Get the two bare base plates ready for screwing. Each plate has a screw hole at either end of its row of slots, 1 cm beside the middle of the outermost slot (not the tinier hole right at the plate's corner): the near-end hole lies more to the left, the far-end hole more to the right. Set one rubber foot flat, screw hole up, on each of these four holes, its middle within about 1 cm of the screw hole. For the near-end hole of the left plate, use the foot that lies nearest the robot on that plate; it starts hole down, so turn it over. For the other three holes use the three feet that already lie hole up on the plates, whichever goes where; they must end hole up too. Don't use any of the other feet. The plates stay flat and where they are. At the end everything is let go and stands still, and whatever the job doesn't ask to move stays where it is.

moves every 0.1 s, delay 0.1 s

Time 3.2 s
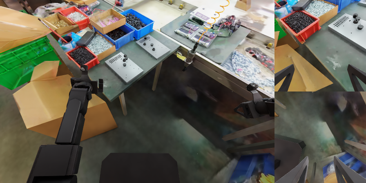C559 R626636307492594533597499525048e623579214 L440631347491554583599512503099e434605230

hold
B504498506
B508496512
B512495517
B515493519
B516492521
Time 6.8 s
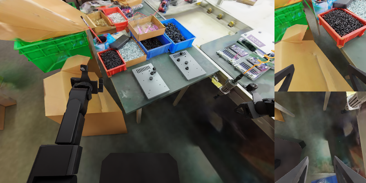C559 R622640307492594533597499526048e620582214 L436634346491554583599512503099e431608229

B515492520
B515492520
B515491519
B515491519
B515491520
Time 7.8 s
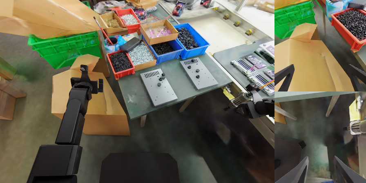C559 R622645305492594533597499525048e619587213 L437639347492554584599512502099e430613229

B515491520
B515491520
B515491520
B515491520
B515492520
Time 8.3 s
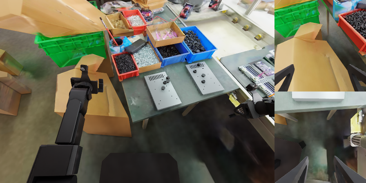C559 R628643307492594533597499525048e625585215 L442637348491554583599512503099e436611230

B515492520
B515492519
B515492520
B516492519
B516492520
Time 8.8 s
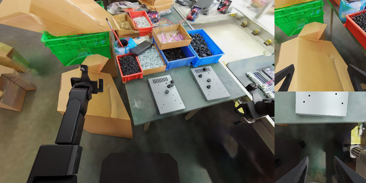C559 R622639306492594533597499526048e619582214 L436633346491554583599512503099e430607229

B516493520
B516493520
B516493520
B516494520
B516494520
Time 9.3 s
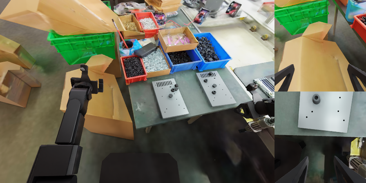C559 R625639308492594533597499526048e623581216 L439633348491554583599512503099e434607231

B516494520
B516494520
B516494520
B516494520
B516494520
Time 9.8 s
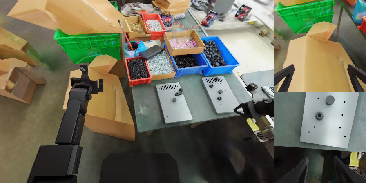C559 R624640308492594533597499526048e622582216 L438634348491554583599512503099e433608230

B516494520
B517494520
B517494519
B517494519
B517494520
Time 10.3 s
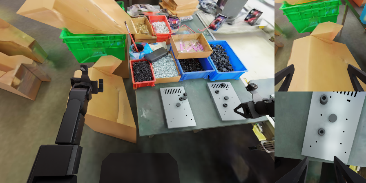C559 R627638312492594533597499526048e625580219 L441632351491554583599512503099e436606234

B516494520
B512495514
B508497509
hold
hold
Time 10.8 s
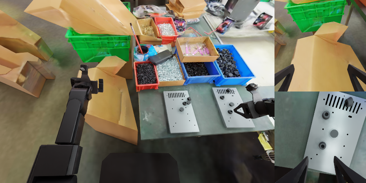C559 R626637310492594533597499526048e624579218 L440631349491554583599512503099e435605232

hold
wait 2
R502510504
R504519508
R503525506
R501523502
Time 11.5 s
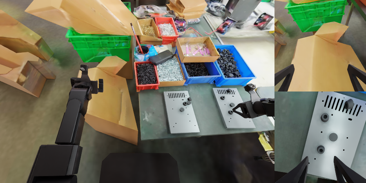C559 R627640312492594534596498526048e624579220 L440631349491554583599512503099e435605232

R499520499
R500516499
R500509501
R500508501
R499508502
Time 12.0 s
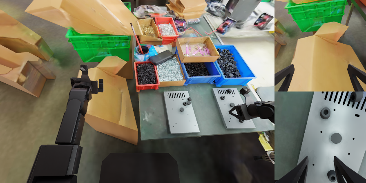C559 R627647312492594533597499526048e623581222 L440631349491554583599512503099e435605232

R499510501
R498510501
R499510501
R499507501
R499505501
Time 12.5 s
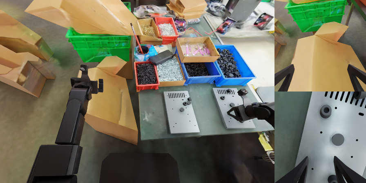C559 R627651312492594533597499526048e622581223 L440631349491554583599512503099e435605232

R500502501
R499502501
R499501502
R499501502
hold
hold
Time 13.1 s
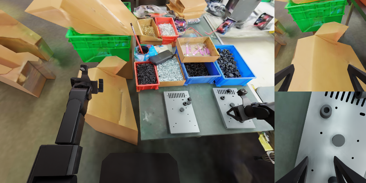C559 R627651312492594533597499526048e622581223 L440631349491554583599512503099e435605232

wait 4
R500491500500499500495
R500482500500499500495
R510477491501500500504
R522476482502500499505
R527484476
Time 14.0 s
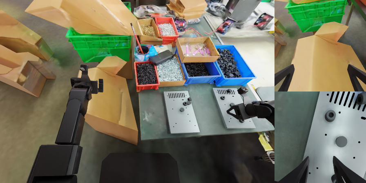C559 R625647311488594533596502527046e622581222 L440631349491554583599512503099e435605232

R528492481500501496500
R520497488
R519503485
R521503485
R522502486
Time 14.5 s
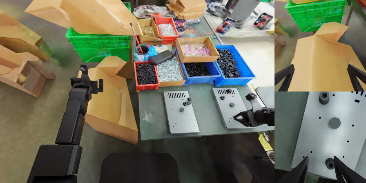C559 R631648304489594533596502527048e625578216 L440631349491554583599512503099e435605232

R519498491
R515499494
R514501497
R513503497
R511504497
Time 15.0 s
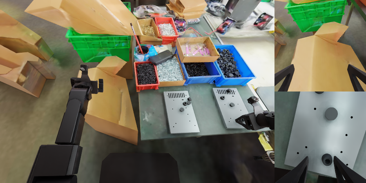C559 R634650302490594533596501526048e625577215 L440631349491554583599512503099e435605232

R508504498
R507502500
R506499501
R506498501
R506498500
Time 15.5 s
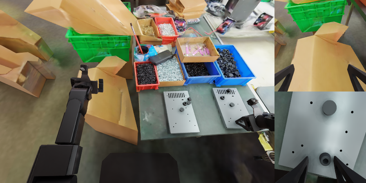C559 R635652301491594532596500526048e625577216 L440631349491554583599512503099e435605232

R506498500
R505498500
R505498500
R505498500
R505498500
R504498500
R501498501
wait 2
R500499501501500500495
R500500500500500500495
R500500500500500500492
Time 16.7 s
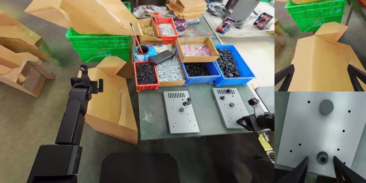C559 R636652301491594532596500526045e626577216 L440631349491554583599512503099e435605232

R501500500500500500492
R500500500500500500492
R500500500500500500492
R500500500500500500492
R500501500500500500492
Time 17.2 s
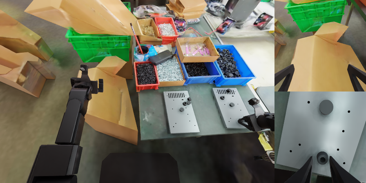C559 R636652301491594532596500526030e626577216 L440631349491554583599512503099e435605232

R500501500500500500492
R500501500500500500492
R500500500500500500492
R500500500500500500492
R500501500500500501495
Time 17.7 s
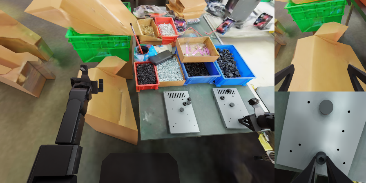C559 R636652301491594532596500526019e626576216 L440631349491554583599512503099e435605232

R500501499500500500495
R500490501500500500506
R500481500
R504477515502497500500
R508481523501495499500
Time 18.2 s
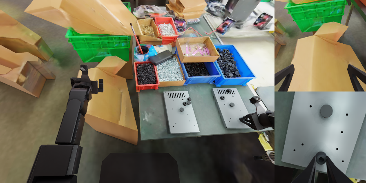C559 R636648301491594532596500527019e627576217 L440631349491554583599512503099e435605232

R510489535501495500500
R510496538501495500500
R512504532499497500500
R511506529498498501500
R512506530498498500500
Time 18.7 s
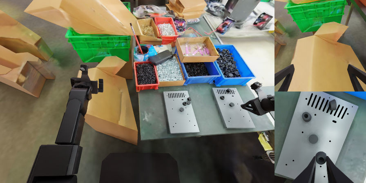C559 R640643318488594533593499536019e629572232 L440631349491554583599512503099e435605232

R513504533498498500500
R509504521
R508507521498499501500
R506512523497496501500
R506509530497499502500
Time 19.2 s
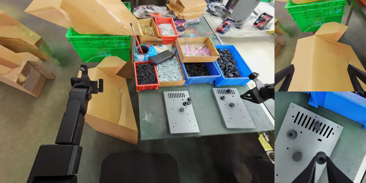C559 R646642332488594532590497543019e629566252 L440631350491554583599512503099e435605232

R499507520498500503500
R491504510496499503500
R490521500495498502500
R493505510498498502500
R492510510e488490532 L501501503
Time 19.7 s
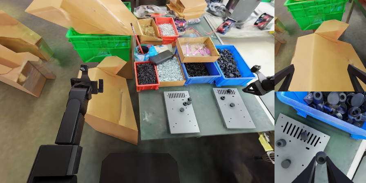C559 R649640341486594531590499544019e627555270 L440630349491556582599512503099e435605232

R494518507e488496528 L500510501
R488525497496501502500 L499510500
R487526496 L500506500
R489521496497499501500e494513505 L500504500
R492505506499498501500e497507505 L500503500
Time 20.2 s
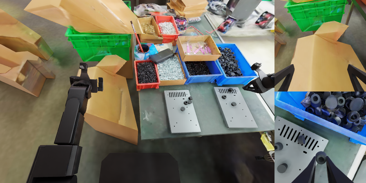C559 R653642337487594531590498543019e626553273 L443631347492555583599512502099e436608230

R491506506 L499502500
R492506508
R492513502
R492515501e496512504 L499498501
R492513503e497511504 L498500501
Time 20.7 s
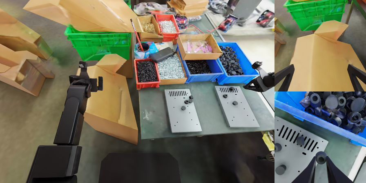C559 R650640341486594531590499544019e624552276 L441629348491556583599512502099e434608231

R491509505 L497501501
R491510505 L497500501
R491507505499497501500 L497499501
R491509504499497501500 L497497502
R493511504 L496499502
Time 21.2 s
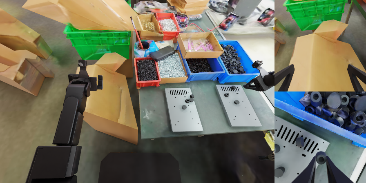C559 R650638340485594531589499545019e625550275 L442626346491556582599512503099e435607229

R494513502 L496499503
R493512501 L496498502
R492511503 L496496503
R493511503 L496498503
R492513501 L496497503
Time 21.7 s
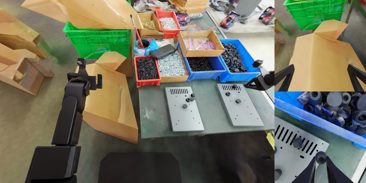C559 R651640341486594531589499545019e625551276 L442625347492556582599511502099e434609231

R492514503 L496496504
R492516502 L496497504
R492514502 L496497503
R492511502 L496499502
R491508501 L498500501
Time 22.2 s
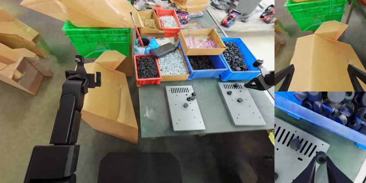C559 R647638345485594531588499547019e623550279 L438621347490555583599512504099e432608231

R491507502
R491507502
R491506502
R490506502
R491505503
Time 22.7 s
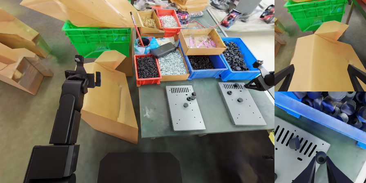C559 R647639344485594530588499547019e622550280 L437620347490555583599512504099e432608231

R494503503
R498502501
hold
hold
R500500500500500500514
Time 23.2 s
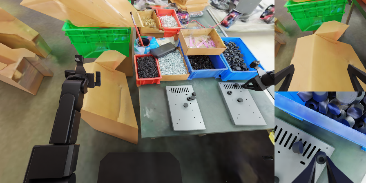C559 R645640345484594529588500548019e622550280 L437620347490555583599512505099e432608231

R500501500500500500514
R501501501500500500510
hold
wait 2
R500496500
R500492500
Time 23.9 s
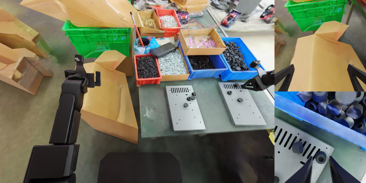C559 R645639345484594529588500548032e622550281 L437620347490555583599512504099e432607231

R501491501
R501490499
R501488498 L500501498
R501488498 L501502497
R490489496498496499516 L501503497
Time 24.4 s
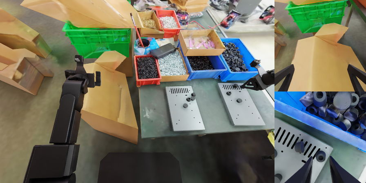C559 R645638346484594530588500548032e622551280 L437620348490553584599512505099e432607231

R488489493498495499516 L501504497
R475484488496490498510e517549437 L502501496496500500500
R486478494502490497500e515538447 L503495499
R483479493503491497500 L503499498
R479481493503491496500 L503501498
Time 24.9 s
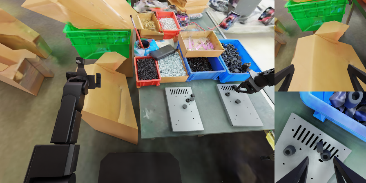C559 R639641338483596521584503554047e625565265 L440625349491555583599512503099e433609232

R475489490501491496500 L503501498
R479494493501493498500 L503500499
R478498497501493499500
R478501496500493499500
R478504493499494500500
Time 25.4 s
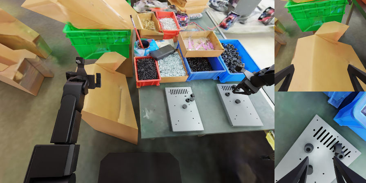C559 R630638334486598517577499564047e625573255 L440625349491555583599512503099e433609232

R484503495500496500500
R491503498500496500500
R495505498500496500500
R498507498
R499508498
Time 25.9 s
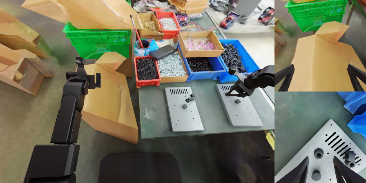C559 R625641332486598515572499570047e623575254 L440625349491555583599512503099e433609232

R499508499
R498507500
R498507501
R498505501
R498501501
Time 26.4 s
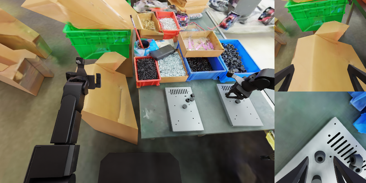C559 R625645331486598515571500570047e623575255 L440625349491555583599512503099e433609232

R498499501
R498499502
R498499502
R498499502
R499499501
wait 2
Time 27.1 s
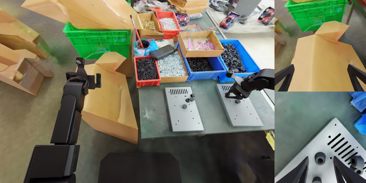C559 R625645331486598515571500570047e623575255 L440625348491555583599512503099e433609232

R500499500500500500495
R500499500500500500495
R500499500500500500492
R500499500500500500492
R500499500500500500492
R500499500500500500492
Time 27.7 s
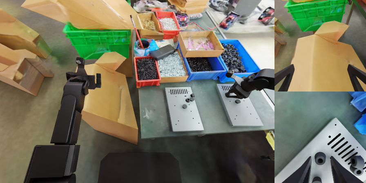C559 R625645331486598515571500570035e623575255 L440625348491555583599512503099e433609232

R500499500500500500492
R500499500500500500492
R500499500500500500492
R500499500500500500492
R500499500500500500492
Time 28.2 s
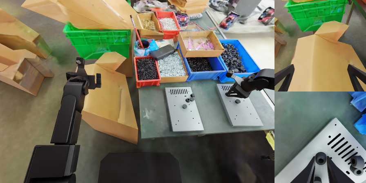C559 R625645331486598515571500570021e623575255 L440625348491555583599512503099e433609232

R500499500500500500492
R500499500500500500495
R500499500500500500495
R500490500500500500506
R500480500
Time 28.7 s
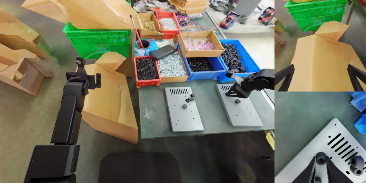C559 R625645331486598514572501570019e623575256 L440625348491555583599512503099e433609232

R496477513502495500500
R495479521502490499500
R497485518501493499500
R496498515500495500500
R495512508498494500500
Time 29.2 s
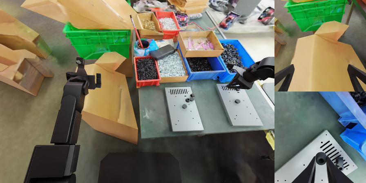C559 R623636339485598515564498577019e623571261 L440625348491555583599512503099e433609232

R494513508497495501500
R495507509499496500500
R499504504
R500507498e500492507
R500508498e501492506
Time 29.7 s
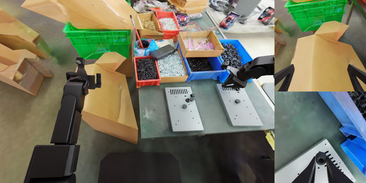C559 R620640342483598513559499581019e621567269 L440625349491555583599512502099e433609232

R505508496
R508507497
R508506497
R507504498
R504501498
